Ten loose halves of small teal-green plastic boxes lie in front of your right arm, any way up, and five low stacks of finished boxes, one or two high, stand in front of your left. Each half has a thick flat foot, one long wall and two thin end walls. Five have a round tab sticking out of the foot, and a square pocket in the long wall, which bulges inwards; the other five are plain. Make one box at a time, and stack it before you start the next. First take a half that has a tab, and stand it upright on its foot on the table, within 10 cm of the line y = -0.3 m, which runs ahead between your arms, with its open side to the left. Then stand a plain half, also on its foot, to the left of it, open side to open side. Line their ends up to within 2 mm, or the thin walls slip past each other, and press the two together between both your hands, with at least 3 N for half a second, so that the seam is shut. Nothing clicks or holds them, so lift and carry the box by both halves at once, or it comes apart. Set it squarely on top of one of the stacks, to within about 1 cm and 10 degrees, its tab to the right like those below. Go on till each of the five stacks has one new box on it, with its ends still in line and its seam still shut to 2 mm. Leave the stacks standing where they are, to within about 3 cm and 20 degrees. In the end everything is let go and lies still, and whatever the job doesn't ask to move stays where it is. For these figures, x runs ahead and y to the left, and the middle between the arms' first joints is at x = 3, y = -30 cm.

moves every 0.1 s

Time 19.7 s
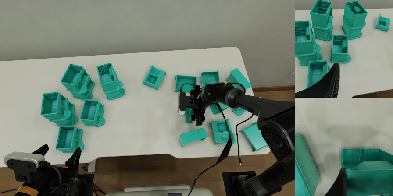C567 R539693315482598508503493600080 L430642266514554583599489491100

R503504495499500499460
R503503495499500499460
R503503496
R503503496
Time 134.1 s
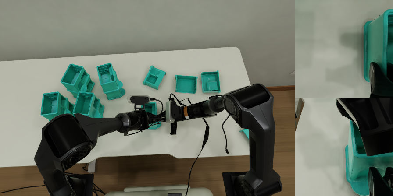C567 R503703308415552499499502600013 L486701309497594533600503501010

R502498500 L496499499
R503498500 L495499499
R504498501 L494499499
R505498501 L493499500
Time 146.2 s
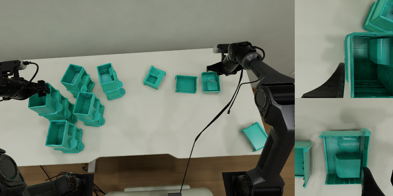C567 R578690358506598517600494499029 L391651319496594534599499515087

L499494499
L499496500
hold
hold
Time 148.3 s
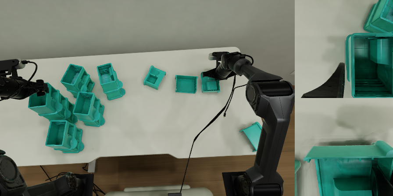C567 R578707362507598520600493500007 L390649319495594534599500515087

R502499502501500500493
hold
hold
hold
hold
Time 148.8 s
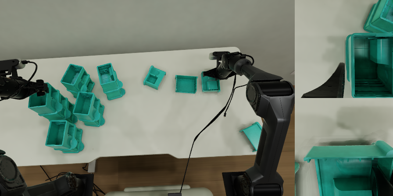C567 R579707362507598520600493499007 L390649319495594534599500515087

R499491499 L512498502502495494460
R499483499 L524496505504491489460
R495465496502500500493 L548491509507482477460
R491450494504499501493 L570489512509476467476
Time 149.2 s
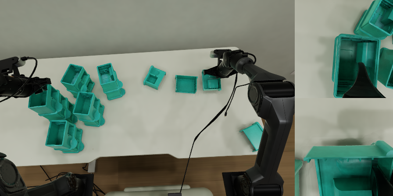C567 R579701363507597523600493499007 L398647321502592539595486528037

R473442488512495504494 L583489513506472458489
R456442481518491506494 L587489514502471454500
R439445477526487508494 L587489515496471453500
R431443478532485510493 L586490515491472453500
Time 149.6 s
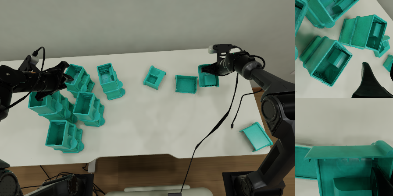C567 R567681357499590543600498508007 L426643326531583545564446554031

R429441478536484512493 L584493514484474453500
R430440479537485514493 L582497514479475454500
R431439478536485516493 L580501514473477456500
R432439478536486517493 L578501514470478458500
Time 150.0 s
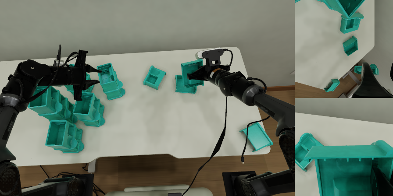C567 R544663350476564573596505527007 L453642330558571539516443581031

R446449481529489515493 L577501515467479460500
R460460484522492512493 L576501515464479462500
R479477490513496507493 L575503515461480465500
R490489494506498504493 L574505515459481467500
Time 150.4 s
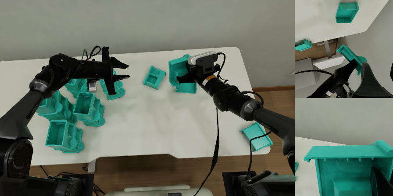C567 R532651346463542582592509537007 L478643334577557528480481596031

R496496496 L573507514457482470500
R498498497 L572508513456483472500
R498498497 L558507510464486478500
R498498496 L544505508471489483500
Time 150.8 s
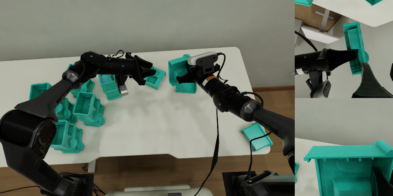C567 R532651346462542583592510537007 L500646338587545520464530588031

R498498497 L524502505483493490500
R499499498 L512501503492496495500
L505500502497498498500
L503501501
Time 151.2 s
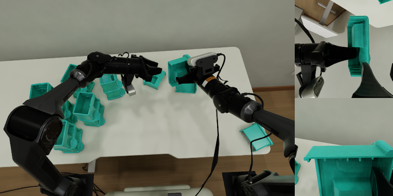C567 R531650345462541583592510538007 L503646339589542520462541583031

L503501501
L503501500
L502501500
hold
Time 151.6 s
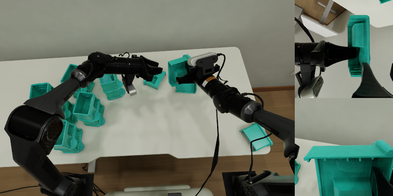C567 R531650345462541583592510538007 L504646339589542520462542583031

hold
hold
L507501501500500499500
L514501503500501498500
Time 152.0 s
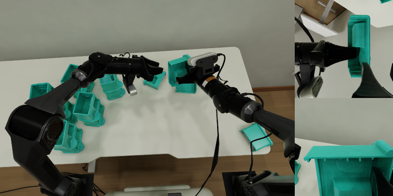C567 R531650345462541583592510538007 L505647340589541520462542582031

L523501505
L529501507501501497500
L528504507
L525506506
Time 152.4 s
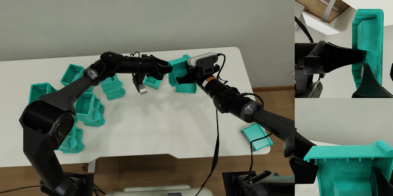C567 R531650345462541583592510538007 L514648342590539519464543583031

L517505505
L511503504
L506500503501500500489
L503499502501500500489
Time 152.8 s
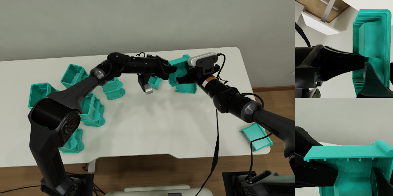C567 R531650345462541583592510538007 L518650343590539519464543583023

L501499501501500500475
L500499500501500500479
L500499500501500500494
hold
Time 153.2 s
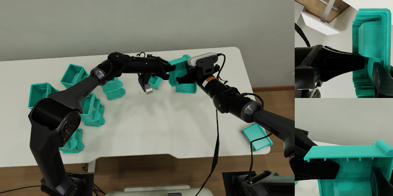C567 R531650345462541583592510538007 L518650343590539519464542583002

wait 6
R500500499500500500524
R500499499500500500524
R505495489500500500516
R509491479
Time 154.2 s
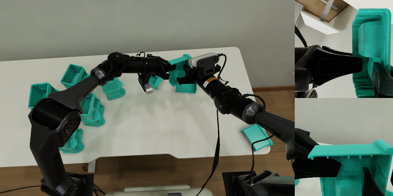C567 R532648343461540583592510538029 L518650343590539520464542583002

R516486465 L497508492507506508498
R520483456 L495515487513511515498
R520490459496499494500 L491526479522519525498
R519498466494498490500 L487532475528525532498
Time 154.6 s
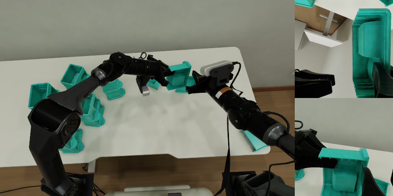C567 R538641331462539584592509538029 L517655339585551514470524592002

R514521491487493477500 L484536473531529536498
R510541512481489466500 L482537473532531537498
R508556531476482459500 L482537474531534536498
R507564540473476457500 L481536476531535536498
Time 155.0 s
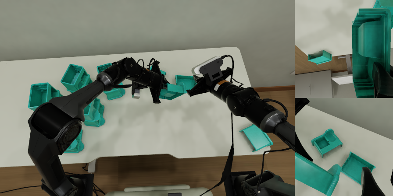C567 R540652335470566569585486551029 L513666328563577507506486599002

R506567543472469460500 L481535477530537535498
R506567542471466465500 L481534478529538534498
R507565540473464472500 L482532480527540533498
R507562537475463478500 L482530482526541533498
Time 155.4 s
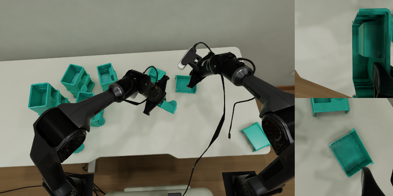C567 R541674351480591536552479583029 L508678319535593510555471578002

R506557533478464485500 L482529484525542532498
R506552529481465489500 L483529484524543532498
R506540520485473493500 L484529485522544531498
R505530512489479496500 L485529485520545531498
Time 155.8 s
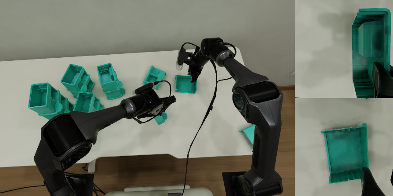C567 R541690362484598513517490598029 L503686312510597522592483535002

R504517504493488498500 L488531490516537525498
R504508499495494499500 L491532493512529520498
R504503497496498500500 L495527499508517511498
R504502497497499500500 L497522501504509506498
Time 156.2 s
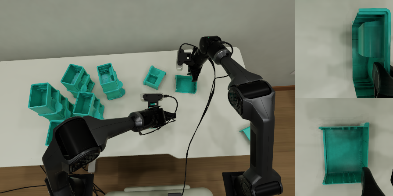C567 R541692363484598509510492599029 L500695309499595532600500504002

R504502497497500500500 L499513503502504502498
R504503497497500500500 L499508503
R503502497 L498504502
R502502498 L497504502
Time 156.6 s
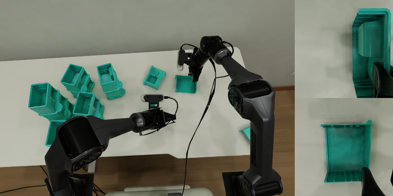C567 R542693363484598507510494599029 L500697309499595532600500502002

L497504502
L498503502
L498502502
L498502502
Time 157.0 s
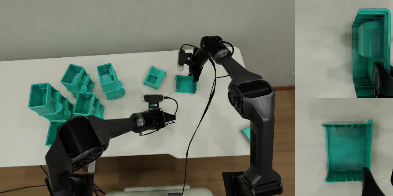C567 R542693363484598507510495599029 L500698309499594533600501501002

L499501501
hold
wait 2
R498507501 L500504500
R496515503 L500508500
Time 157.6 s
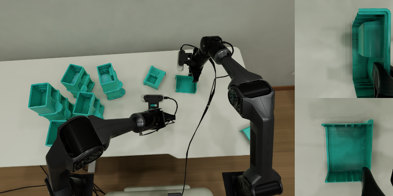C567 R542694363484599506510496599029 L500699309498594533600501501002

R493526505 L501511500
R491534507502500501500 L501511500501500500498
R491533508 L501507500
R490530507 L501503499
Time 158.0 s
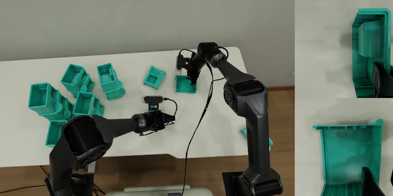C567 R542704364484598506511496599029 L500701310498594534600501502002

R491521504 L501502498
R492514503 L500502498
R493506503502499500492 L500500498500501500522
R494502504502499500492 L500499498500501500522
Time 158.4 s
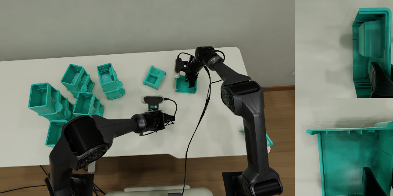C567 R541709364484599505511496599026 L500701310499594534600501502009

R494500504502499500474 L501488497500501500514
R495499503502500500478 L501476497
R495500501501500500492 L501470496
R496500501501500500494 L501469496
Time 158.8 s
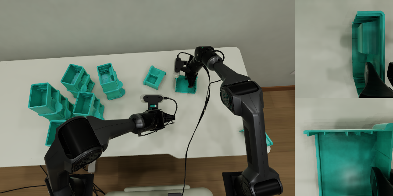C567 R540709364483598506511496599007 L499697309499594534600501501023

R497500501501499500494 L502478497
R498500501501500500494 L503486499
L504491499
L504492500
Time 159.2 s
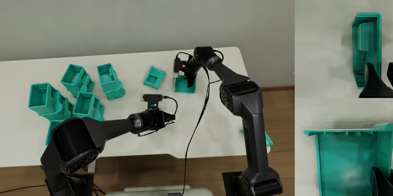C567 R539709365483598507510495599007 L499694308498594534600501501023

L504492500
L504492500
L503494500
L502496500
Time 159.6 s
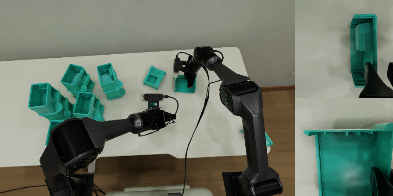C567 R539709365483598507510495599007 L500693308499594534600501501023

L501498500
hold
hold
hold
R501492500 L496492502500498492507
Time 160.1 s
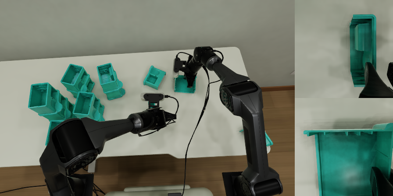C567 R539709365483598507511495599007 L500692308500594534600500501024

R501484499 L493484505501496484507
R500469496499502501493 L485469510504491469500
R499455494499504503494 L479458515506488457500
R487453482494514510494 L475449517509485450500
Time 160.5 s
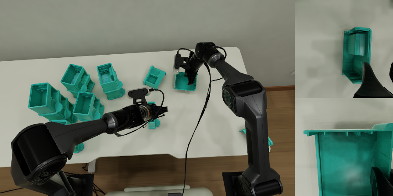C567 R539700364482598508514494599007 L494680312527587541594467509029

R476458473490524517494 L475444518512484448500
R464465463484534523494 L481452514511486457500
R457469458481539526493 L485461511510490467500
R452470458479542526493 L492478506506494481500
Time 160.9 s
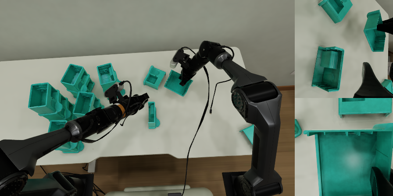C567 R529689352462593502548518586007 L488665316554563556568428515029

R451469460478543526493 L496491502503497490500
R451468462476542525494 L499499500501499496500
R453468462475541524493
R462472470479532519494 L498501500
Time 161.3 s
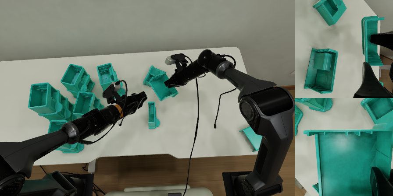C567 R514680338441581502572551546007 L488664317556559558564424515029

R471478478483525515493 L498501500
R483485489491514509493
R492491497496507505494
R496494500499503502494
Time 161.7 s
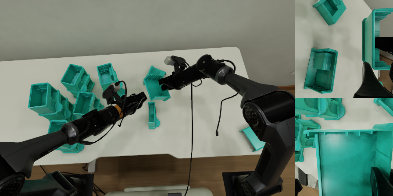C567 R509677334435576503574562528007 L488664316557558558563424515029

R498495501
R498495500
R497495500
R498496500
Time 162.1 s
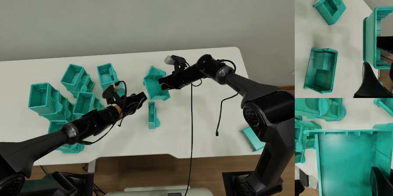C567 R509676334435576504574562527007 L488664316557558558563424515029

R498498500
hold
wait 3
L505503505
L509506511500500498500
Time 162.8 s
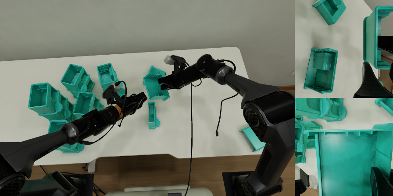C567 R508676334434575504573562527007 L488664317557559558563424515029

L516511519501501497500
L521512526501500496500
L521512525501500497500
L519511522
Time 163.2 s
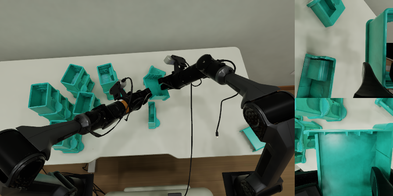C567 R508676334434575504573562527007 L493669323558557558561422515029

L514507516
L511504511
L508502507501500499491
L507501505501500499491
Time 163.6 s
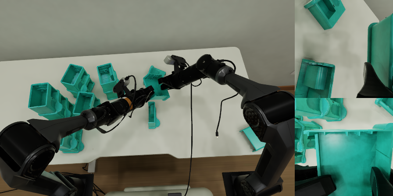C567 R508676334434575504573562527007 L495672326558557558560422516023

L506500503501500499475
L505499503501501500479
L504500502501501500493
L502502502
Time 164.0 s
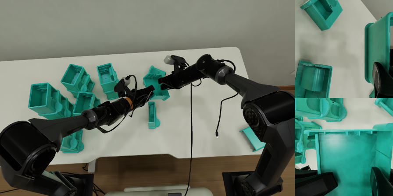C567 R508676334435576504574562527007 L496671327559555559560421514002

L502502502
L502502502
L502502501
hold
hold
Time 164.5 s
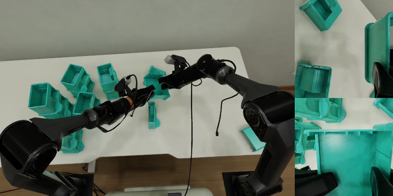C567 R509676335435576505574562527007 L496671327559555559560421514002

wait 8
R500499499500499501524
R500498499500499501524
R507491498500499500517 L499500499499500501498
R516486500 L498496500
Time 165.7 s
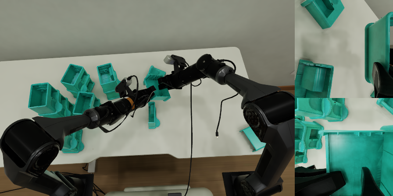C567 R508675334434575504573563527030 L497672327559556558560422515002

R522484497506498493482 L488499493499502512498
R525485494511497487482 L479504485497505523498
R520496490522493478490 L465511475494509539498
R514507489531489471500 L455515468492511549498
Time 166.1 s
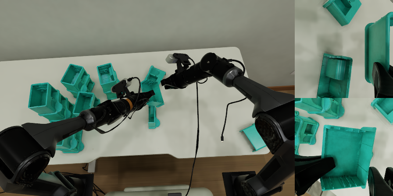C567 R512668330444582511578548540013 L490675321544574551580442515002

R510519491538485469500 L455509468492514551498
R509522493541482471500 L455506469490514550498
R506523494543476477500 L466512477492511540498
R504521496541473482500 L477517484495508529498
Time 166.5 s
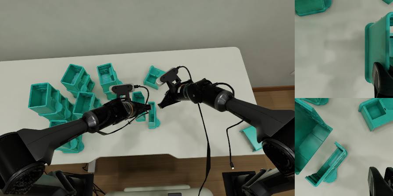C567 R513675325464585538573500569012 L478678311507593537599490506002

R502514499530479489500 L489514493498505516498
R496518494524474497500 L499520499500502507498
R491524487522467501500 L506527502
R488536479515461509500 L510535502
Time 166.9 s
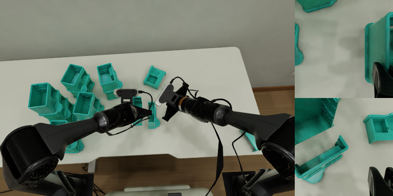C567 R512681322454574548548476584012 L477686310498594535600500503002

R488545475506459515500 L512539501
R490550469492460522500 L509533500
R491551462483460526500 L507525499
R494538466481468524500 L503514499
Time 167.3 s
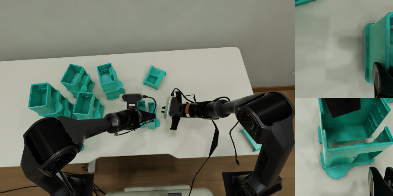C567 R509698314424563518513488598012 L480696310499593536600500504002

R496523473483475521500 L501507499
R499508483489486513500 L499503499
R501502489494492508500 L499502498
R502500493496496504500 L499502498
